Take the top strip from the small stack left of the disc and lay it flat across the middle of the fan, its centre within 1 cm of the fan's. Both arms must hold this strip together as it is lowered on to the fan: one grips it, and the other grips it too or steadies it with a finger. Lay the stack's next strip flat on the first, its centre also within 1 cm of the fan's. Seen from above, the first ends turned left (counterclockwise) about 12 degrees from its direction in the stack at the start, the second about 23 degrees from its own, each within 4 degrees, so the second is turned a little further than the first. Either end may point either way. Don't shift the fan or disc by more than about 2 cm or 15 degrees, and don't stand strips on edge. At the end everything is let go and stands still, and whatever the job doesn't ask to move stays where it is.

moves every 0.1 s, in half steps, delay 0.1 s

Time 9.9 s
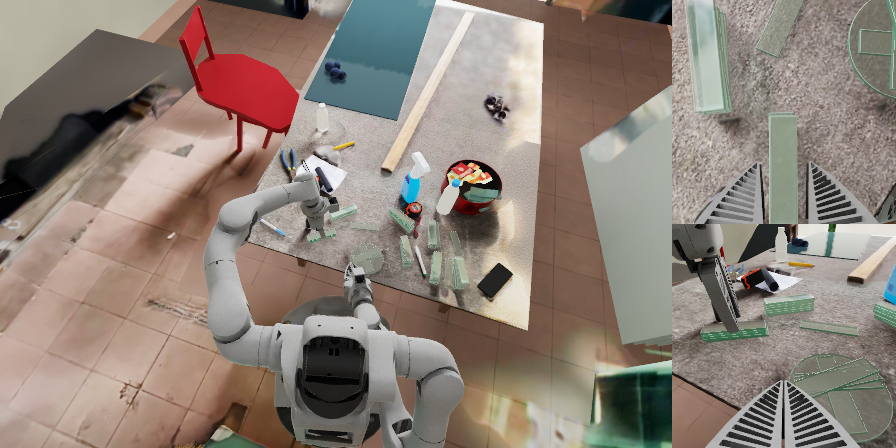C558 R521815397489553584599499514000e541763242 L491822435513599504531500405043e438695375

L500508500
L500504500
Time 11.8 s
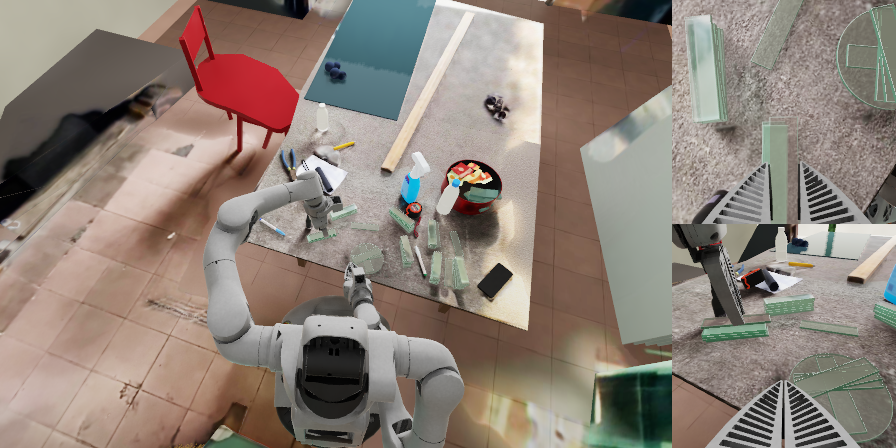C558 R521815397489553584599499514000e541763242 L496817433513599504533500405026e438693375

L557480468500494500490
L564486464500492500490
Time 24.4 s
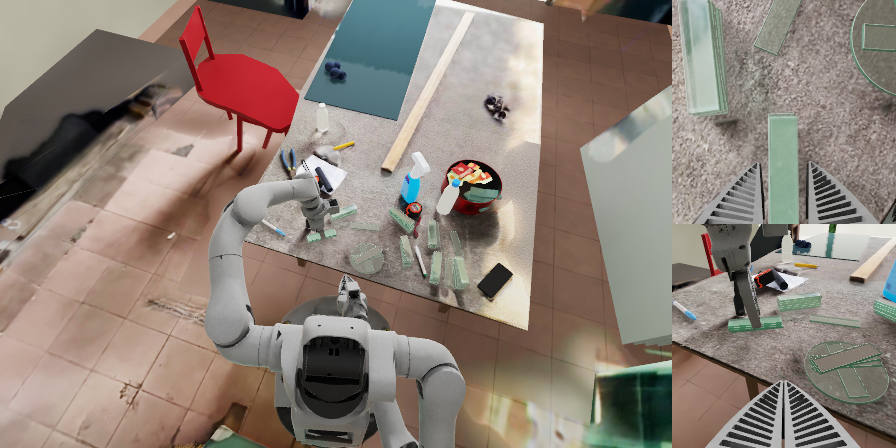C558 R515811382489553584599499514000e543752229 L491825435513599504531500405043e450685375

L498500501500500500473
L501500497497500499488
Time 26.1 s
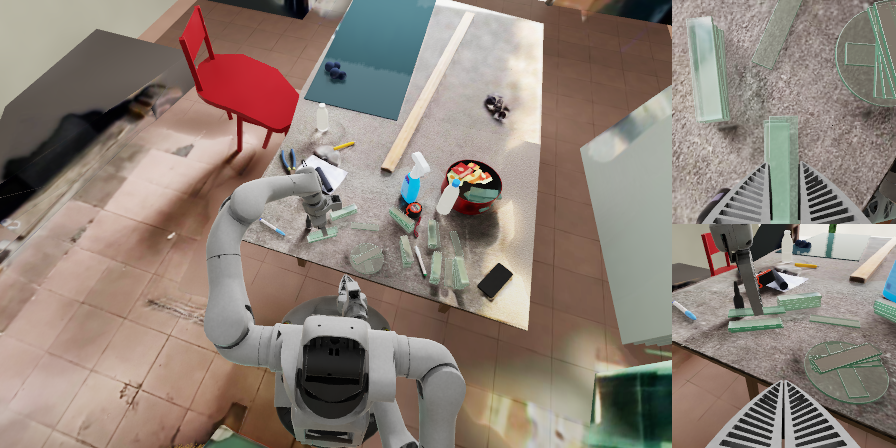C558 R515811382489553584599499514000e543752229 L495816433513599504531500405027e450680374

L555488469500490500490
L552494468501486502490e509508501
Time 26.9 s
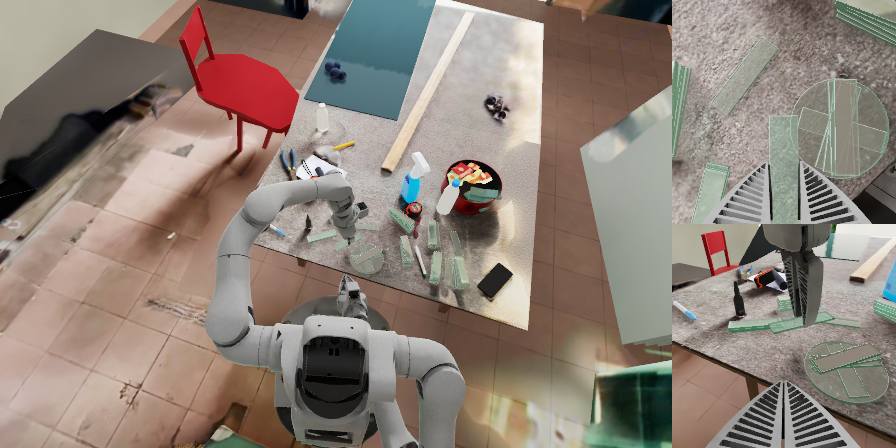C558 R515811382489553584599499514000e543752229 L520814421512599507553500415027e459683374

L556506466500484500490
L552504472500486500490e541506490
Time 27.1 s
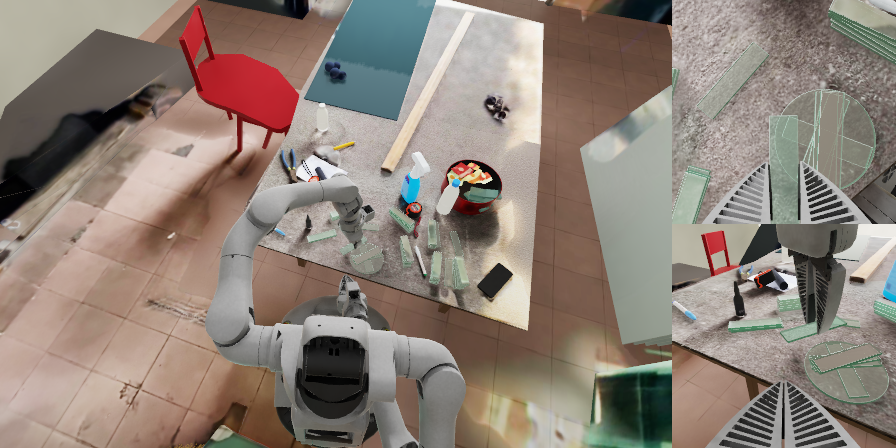C558 R515811382489553584599499514000e543752229 L525814417511599508558500419027e462684373

L544502479500490500490e537502490
L525498494
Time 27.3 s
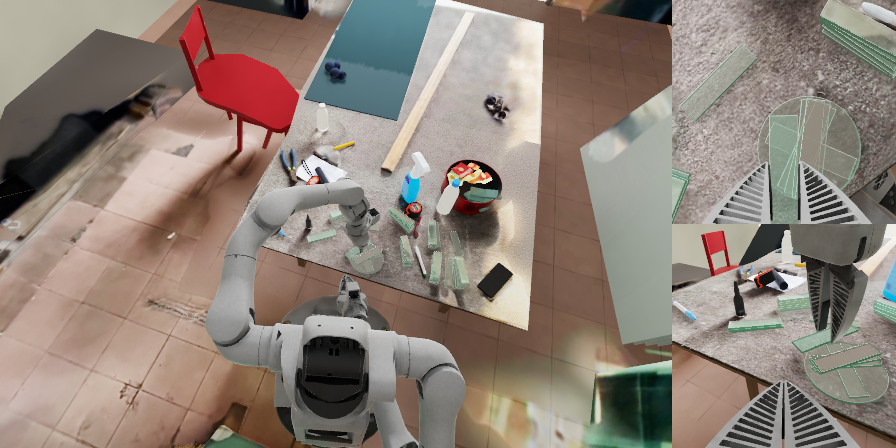C558 R515811382489553584599499514000e543752229 L530815414511599508562499421027e465685372

L519502494500496500490
L522506490
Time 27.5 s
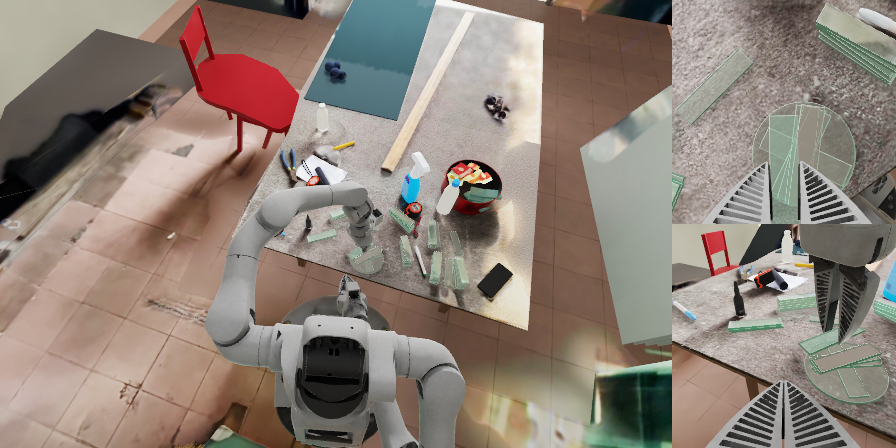C558 R515811382489553584599499514000e543752229 L532815414511599509563500422027e468685372

L521508489
L518506490500498500490
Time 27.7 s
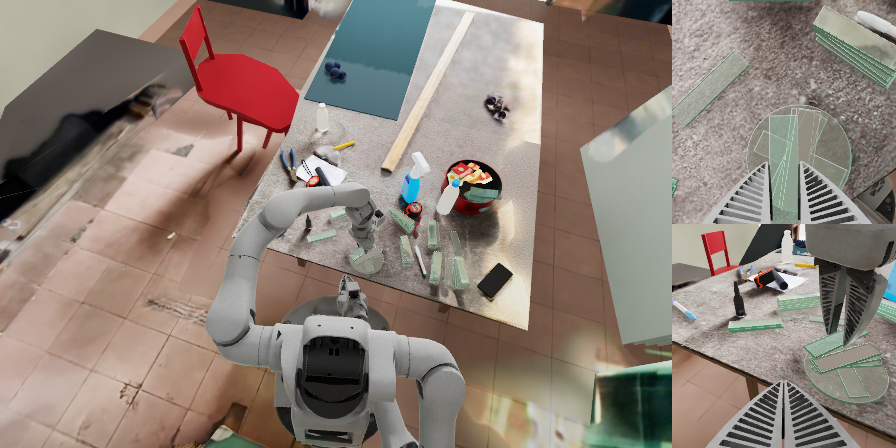C558 R515811382489553584599499514000e543752229 L534816413510599509564500423027e469686371

L514504491
L511504494
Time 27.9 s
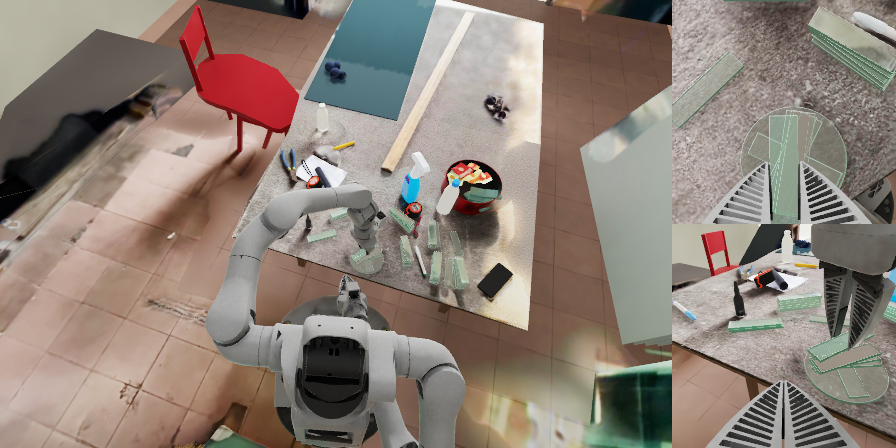C558 R515811382489553584599499514000e543752229 L536816412510599509564500423027e470686371

L511504494
L511504494500496500490
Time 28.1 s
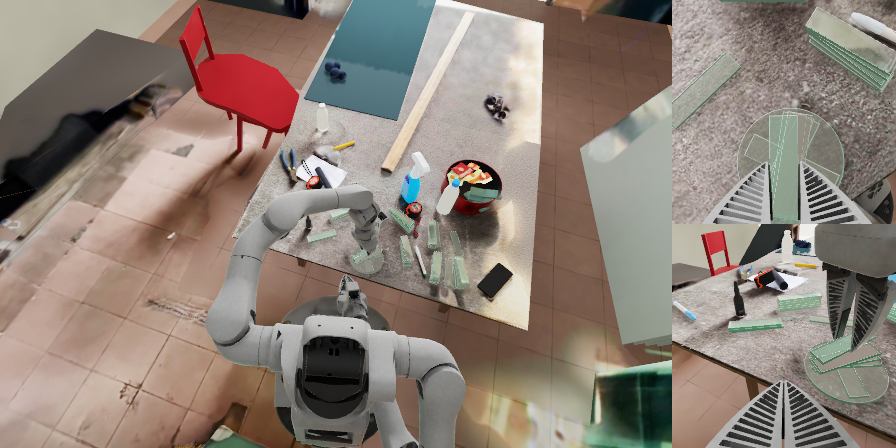C558 R515811382489553584599499514000e543752229 L537817412510599509564500423027e471687371

L510504492
L507502496
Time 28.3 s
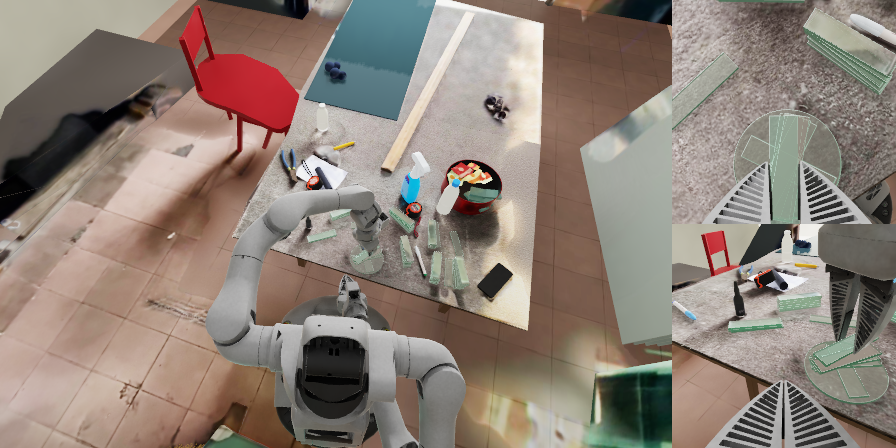C558 R515811382489553584599499514000e543752229 L538817411510599509565500424027e472687371

L503500497
hold
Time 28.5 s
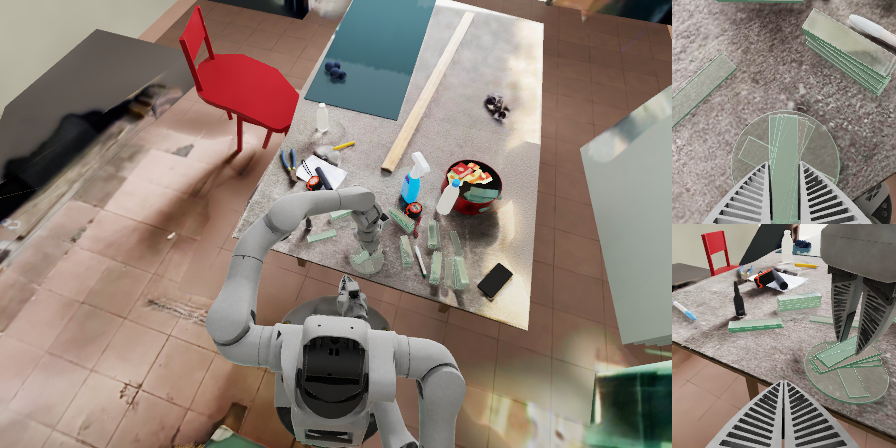C558 R515811382489553584599499514000e543752229 L538817411510599509565500424027e472687371

hold
L499506498
L499512498
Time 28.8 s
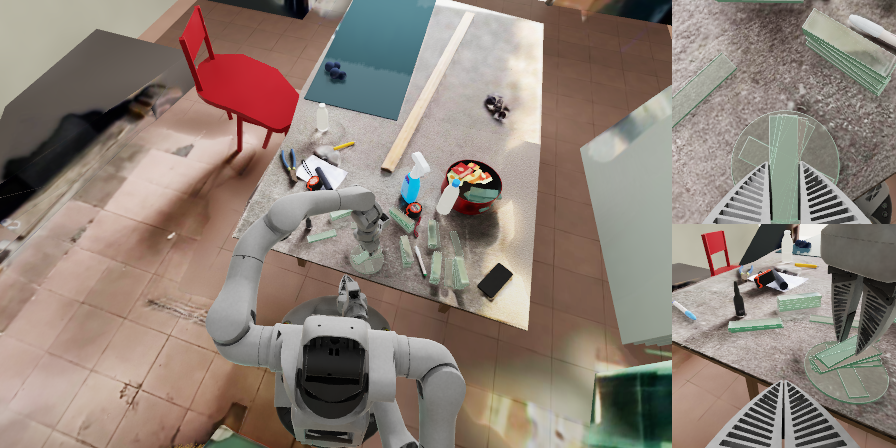C558 R515811382489553584599499514000e543752229 L538817411510599509565500424027e472688371

L499512498500498500490
L501510502
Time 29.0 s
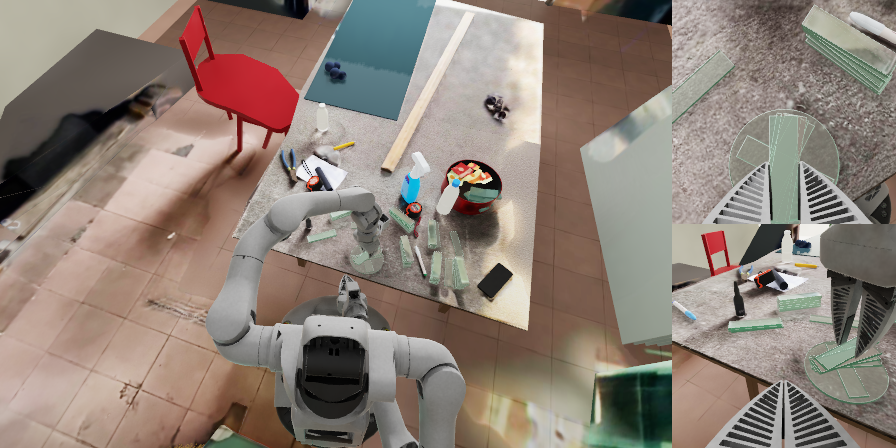C558 R515811382489553584599499514000e543752229 L538818410510599509566500425027e472688371

L500512500
L500508500
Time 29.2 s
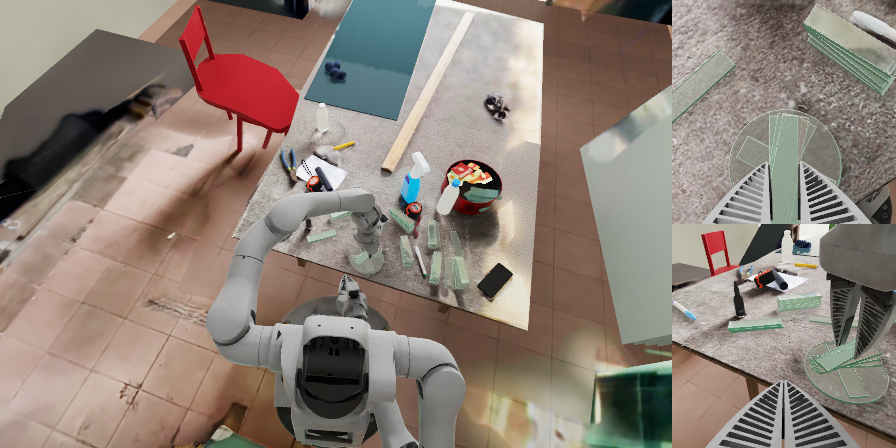C558 R515811382489553584599499514000e543752229 L538819410510599509566500425027e472689371

L500506500
L501508502
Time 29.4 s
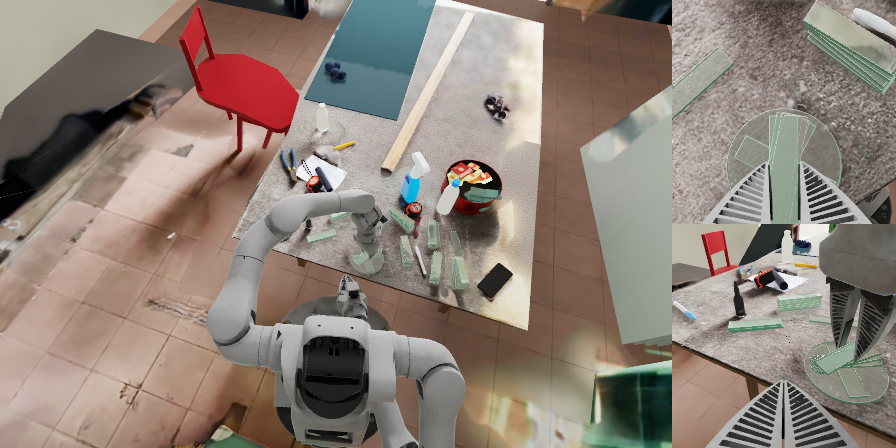C558 R515811382489553584599499514000e543752229 L538820410510599509566500425027e473689371

L501506502
hold
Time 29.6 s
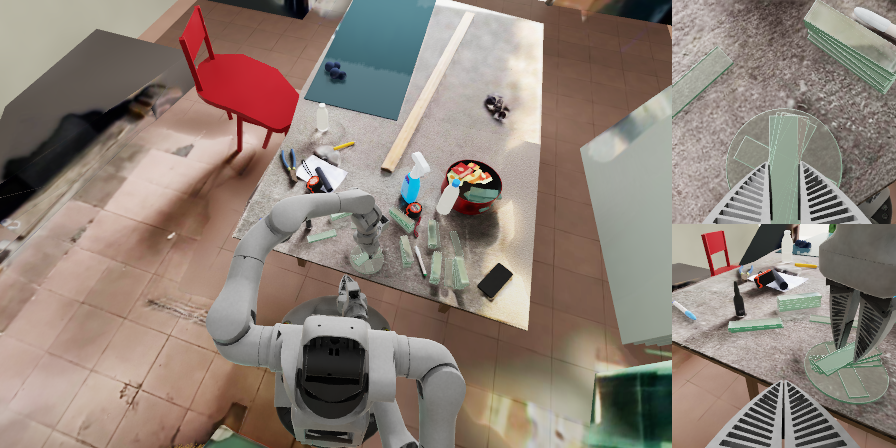C558 R515811382489553584599499514000e543752229 L538821410510599509566500425027e473690371

hold
hold
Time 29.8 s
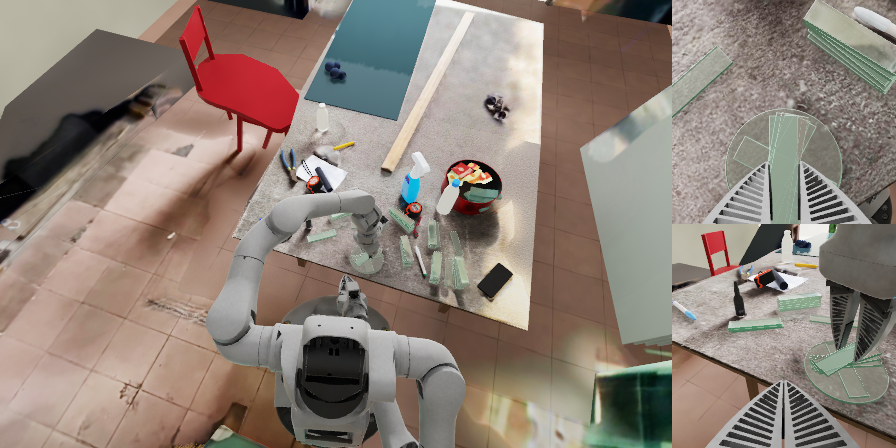C558 R515811382489553584599499514000e543752229 L538821410510599509566500425027e473690371

L498500501500500500518
L500500500500500500518
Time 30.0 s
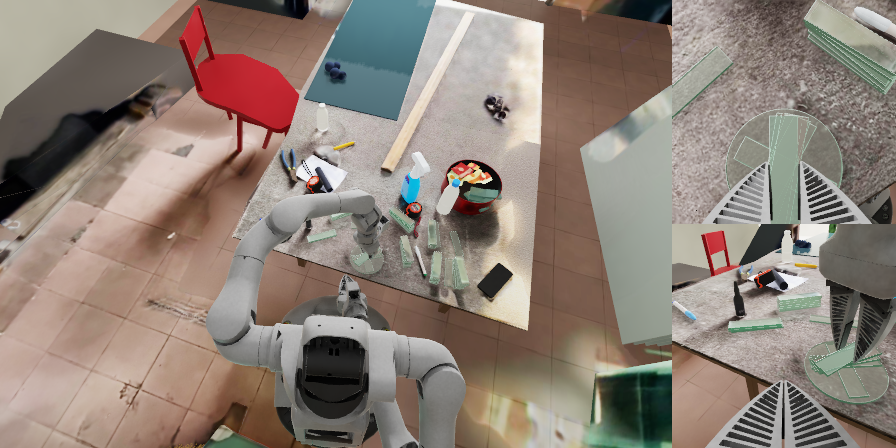C558 R515811382489553584599499514000e543752229 L538821410510599509566500425028e473690371

L500500500500500500514
hold
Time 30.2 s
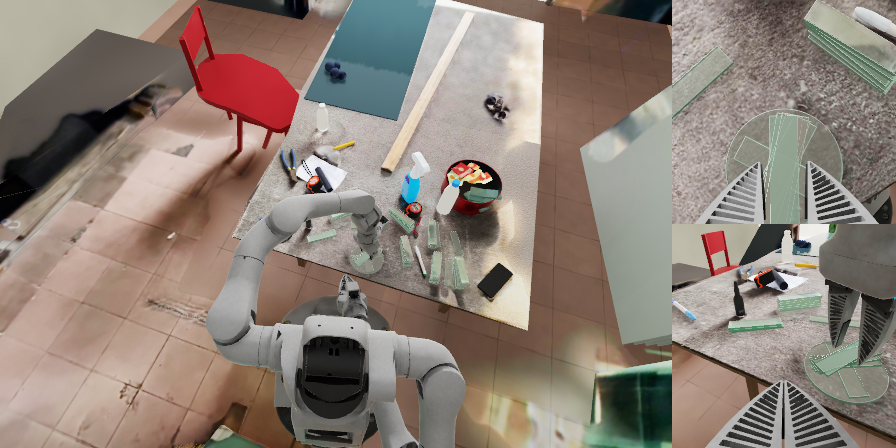C558 R515811382489553584599499514000e543752229 L538821410510599509566500425042e473690371

hold
hold
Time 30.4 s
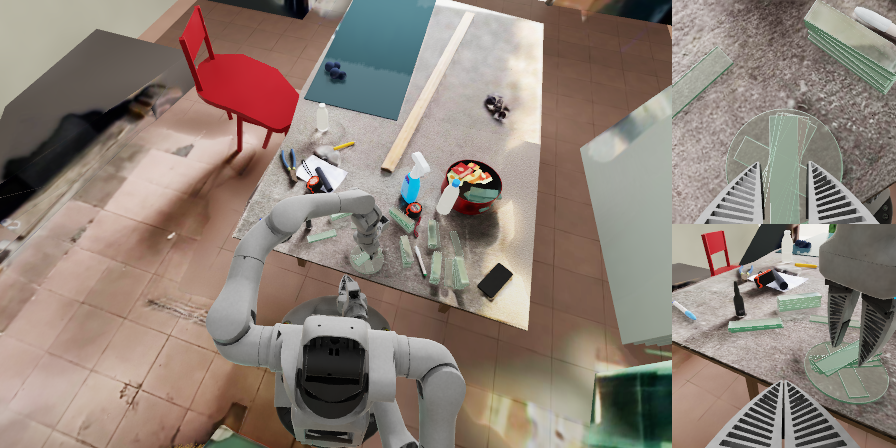C558 R515811382489553584599499514000e543752229 L538821410510599509566500425043e473690371

hold
L498480501500500500530
L497462499500500500530
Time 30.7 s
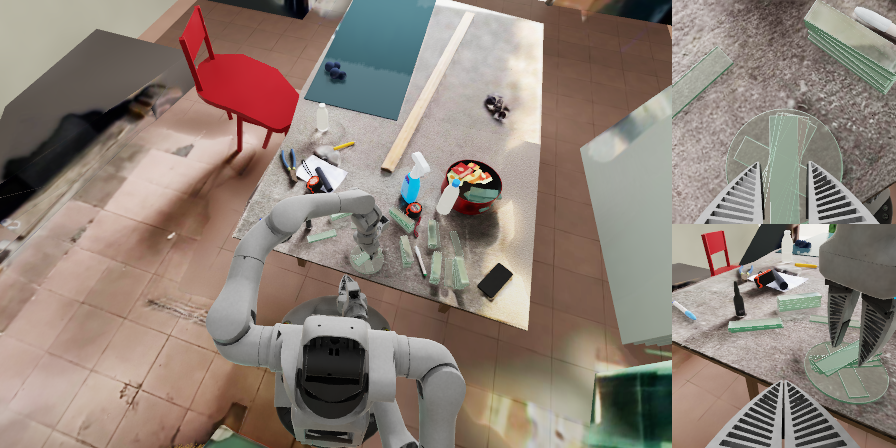C558 R515811382489553584599499514000e543752229 L538821410510599509566500425050e473689371

L493436492500500500517
L485420486
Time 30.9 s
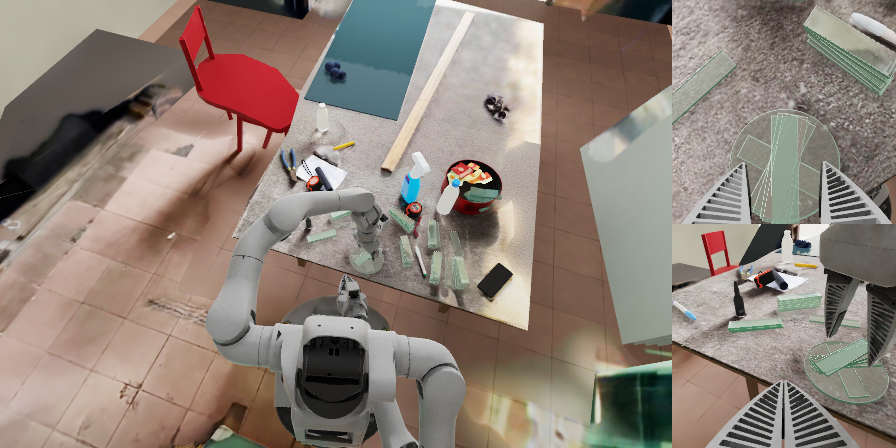C558 R515811382489553584599499514000e543752229 L538816410510599509566500425072e471686371

L478422484
L473432482
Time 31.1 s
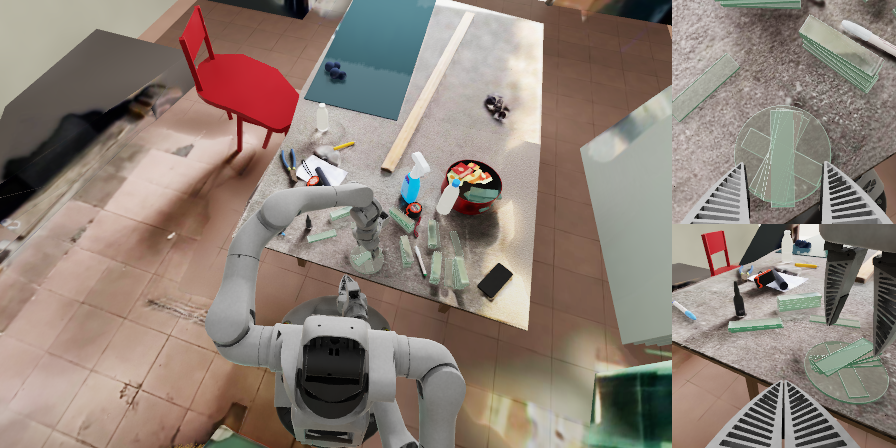C558 R515811382489553584599499514000e543752229 L535807408510599509566500425073e466680371

L484460491e465478503
L496482501e482496504
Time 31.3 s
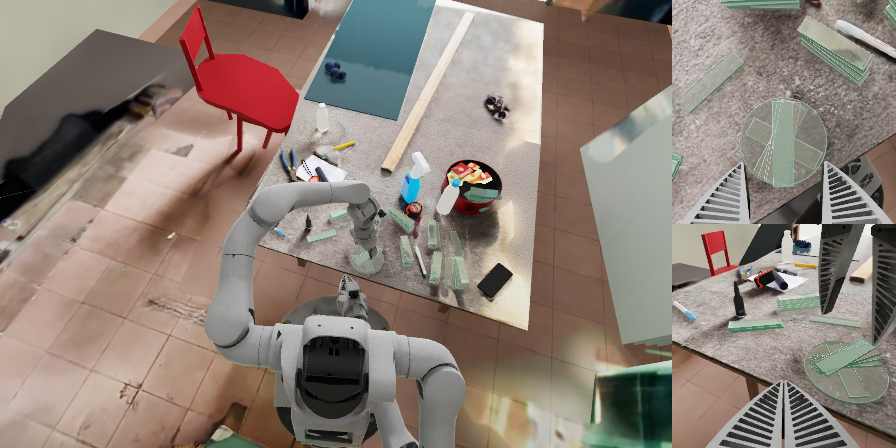C558 R515811382489553584599499514000e543752229 L534803407510599509566501425073e464677371

L497500497
L499500496
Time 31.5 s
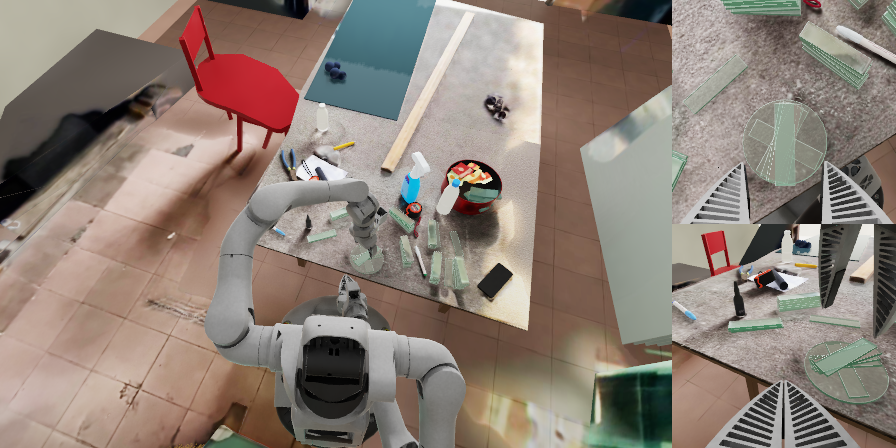C558 R515811382489553584599499514000e543752229 L534802407510599510566500425073e462677372

hold
hold
hold
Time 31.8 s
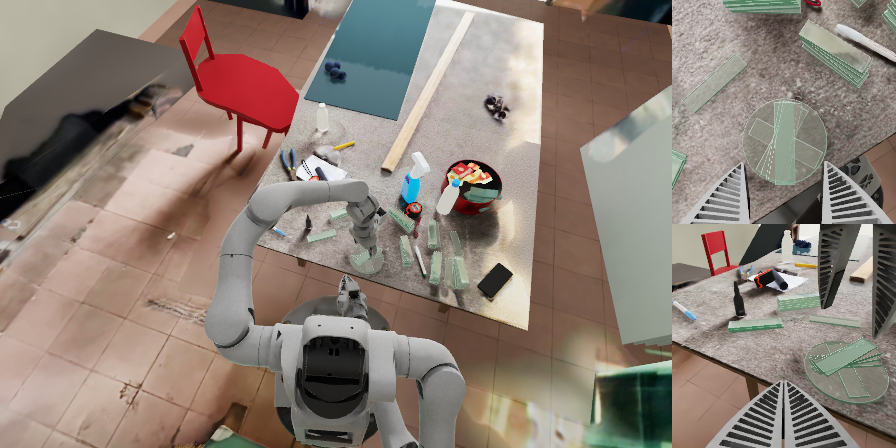C558 R515811382489553584599499514000e543752229 L533803407510599509566501425073e462677372

hold
hold
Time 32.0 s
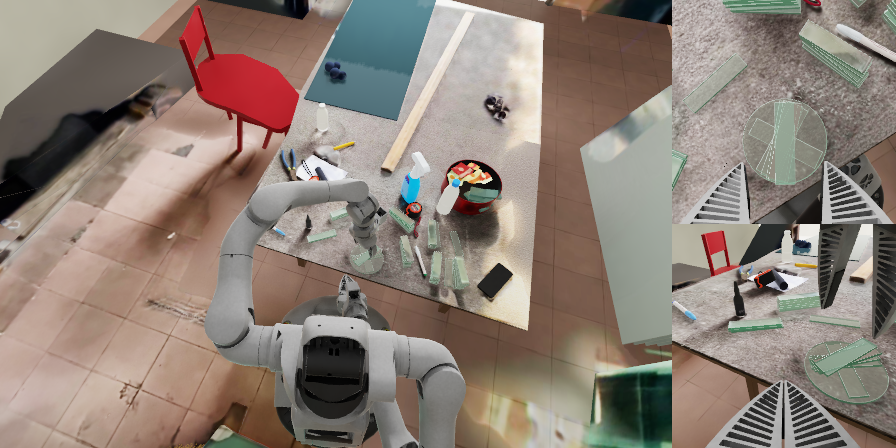C558 R515811382489553584599499514000e543752229 L533802407510599510566501425073e462677372

hold
hold
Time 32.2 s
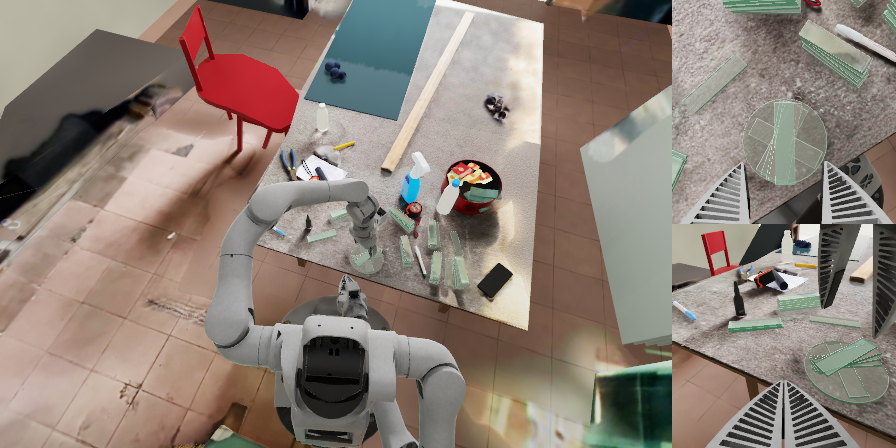C558 R515811382489553584599499514000e543752229 L534802407510599510566501425073e462677372

hold
hold
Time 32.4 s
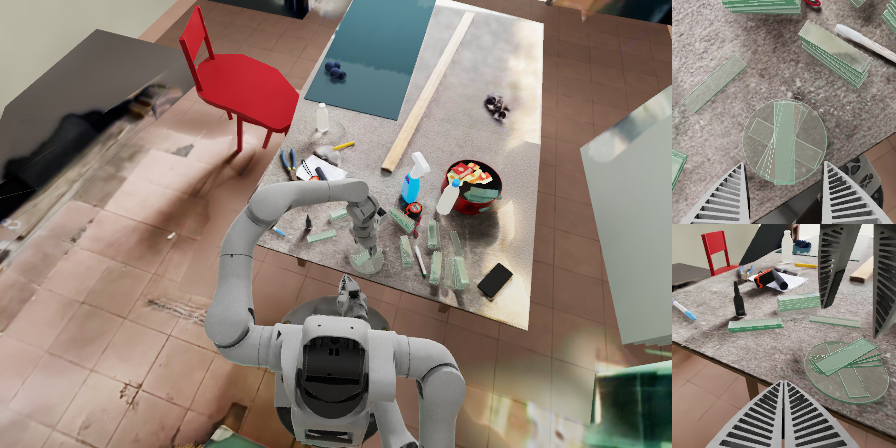C558 R515811382489553584599499514000e543752229 L534802407510599509566501425073e462677372

hold
hold
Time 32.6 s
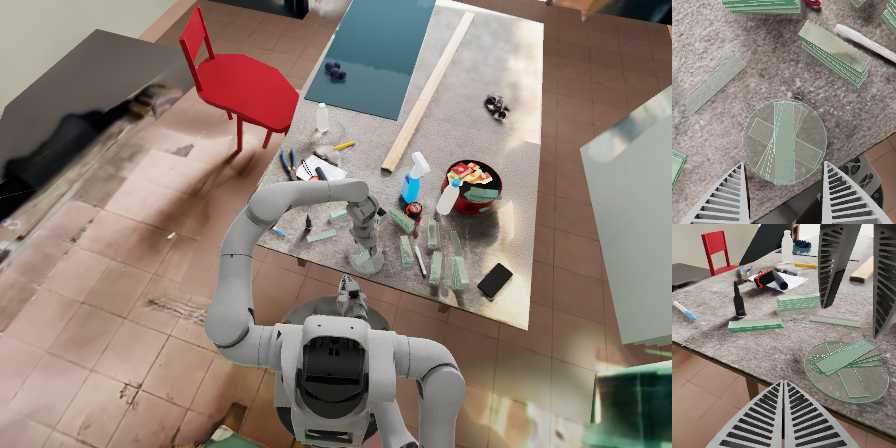C558 R515811382489553584599499514000e543752229 L534802407510599509566500425073e462677372

hold
hold
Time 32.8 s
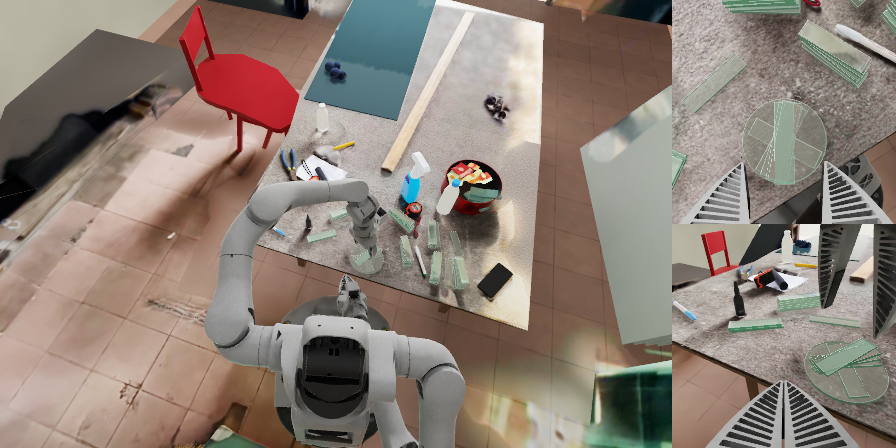C558 R515811382489553584599499514000e543752229 L534802407510599509566500425073e462677372

hold
hold
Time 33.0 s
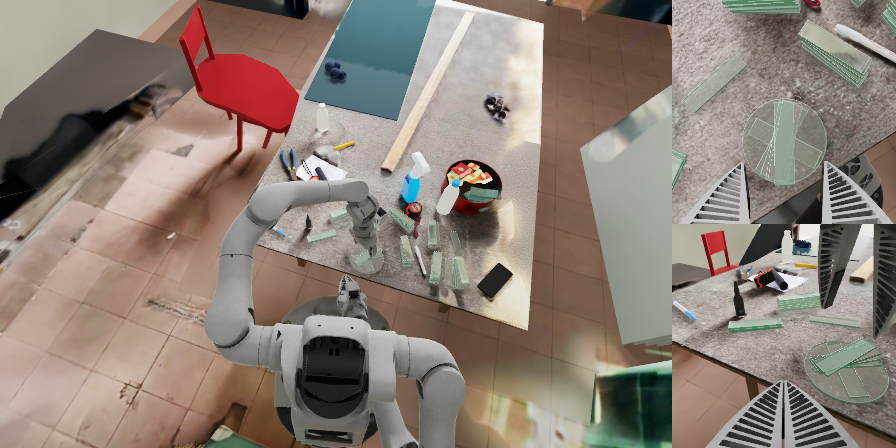C558 R515811382489553584599499514000e543752229 L534802407510599509566500425073e462677372

done
